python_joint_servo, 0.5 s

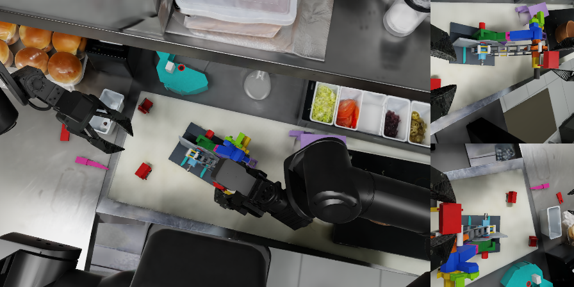R joints -74 -47 71 -140 -116 66 -42, 267 -3 276, 19 48 -85, 96 -28 5, 44. L joints -3 98 -18 -117 38 -7 -65, 307 252 282, -15 -62 -77, -96 28 -5, 36. Camera 153 -9 1110, 23 6 -97, 23 -97 0
right.servo_j([-1.295, -0.826, 1.235, -2.447, -2.032, 1.160, -0.728])
right.gripper.move(0.044)
left.servo_j([-0.050, 1.717, -0.305, -2.044, 0.669, -0.124, -1.138])
left.gripper.move(0.036)

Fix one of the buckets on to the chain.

right.servo_j([-1.294, -0.831, 1.221, -2.430, -2.006, 1.175, -0.690])
right.gripper.move(0.030)
